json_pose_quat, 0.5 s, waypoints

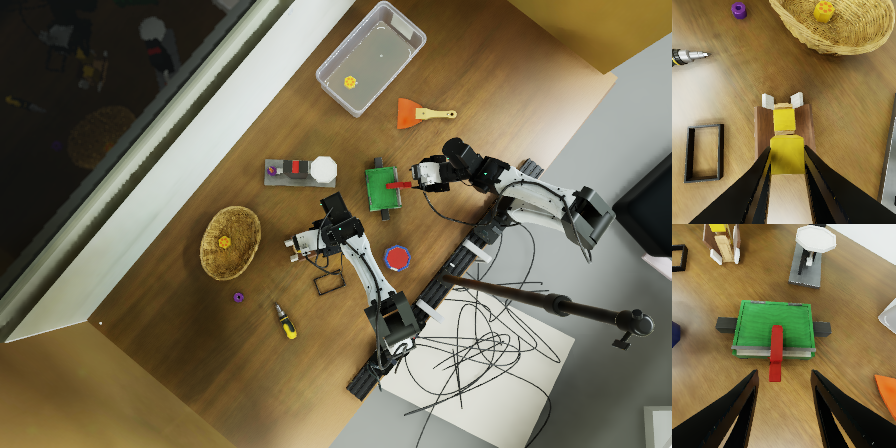R 270 -151 104, 53 50 -68, 73 -68 7, 49. L 381 179 100, 32 46 -83, 84 -54 2, 28. Camera 314 157 1424, 4 -5 -100, -77 -64 0
{"right": {"position": [0.270, -0.151, 0.104], "rotation": [0.128, -0.834, -0.380, -0.378], "gripper": 0.049}, "left": {"position": [0.381, 0.179, 0.100], "rotation": [0.133, -0.836, -0.463, -0.263], "gripper": 0.028}}

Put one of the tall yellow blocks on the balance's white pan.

{"right": {"rotation": [0.129, -0.834, -0.380, -0.379], "gripper": 0.050}, "left": {"position": [0.412, 0.132, 0.174], "rotation": [0.082, -0.882, -0.364, -0.288], "gripper": 0.000}}
